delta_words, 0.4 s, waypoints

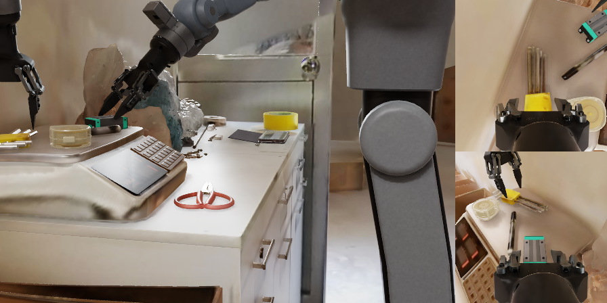R -236 140 1136, -56 68 -48, -66 0 76, 58. L -361 134 941, -4 97 25, 99 1 14, 70. Camera 276, 0 19 98, 100 0 0

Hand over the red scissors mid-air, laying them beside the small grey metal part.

R right 35 up 36 away 26 tipaway 2 ccw 6 tipright 1 close 1 L right 46 up 35 near 5 tipaway 0 close 1
